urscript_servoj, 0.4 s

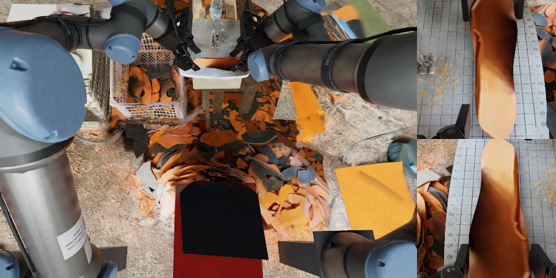R joints -67 -128 -100 -26 121 -62, 625 -114 14, 2 56 -83, 100 -3 0, 54. L joints -98 -128 -93 -45 54 83, 622 7 30, -4 -59 -81, -100 5 1, 64. Camera 74 -9 758, 35 -2 -94, -2 -100 1
servoj([-1.1629, -2.2307, -1.7527, -0.4524, 2.1109, -1.0777]) # right
rq_move(97) # right
servoj([-1.7114, -2.2335, -1.6264, -0.7912, 0.9470, 1.4476]) # left
rq_move(69) # left

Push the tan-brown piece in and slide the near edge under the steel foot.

servoj([-1.1206, -2.2390, -1.7422, -0.4307, 2.0990, -1.0301]) # right
rq_move(127) # right
rq_move(70) # left
